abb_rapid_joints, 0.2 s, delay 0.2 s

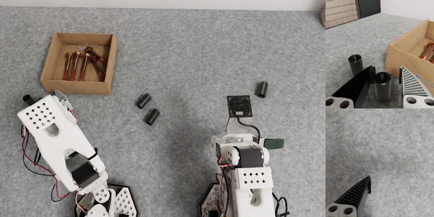R joints -7 -102 91 73 -89, 119 -118 45, 48 3 -88, 2 -100 -2, 111. L joints -44 50 49 -89 -87, 219 271 39, 78 59 -19, 61 -80 1, 29. Camera -64 5 566, 44 2 -90, 1 -100 -2
T_ROB_R: MoveAbsJ [-6.6,-101.8,91.1,73.1,-89.4], vmax, fine, tool0;
T_ROB_R: g_MoveTo 111.0;
T_ROB_L: MoveAbsJ [-43.8,49.6,49.5,-88.8,-86.6], vmax, fine, tool0;
T_ROB_L: g_MoveTo 28.9;

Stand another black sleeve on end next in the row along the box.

T_ROB_L: MoveAbsJ [-39.7,23.3,70.7,-76.2,-67.6], vmax, fine, tool0;
T_ROB_L: g_MoveTo 30.1;
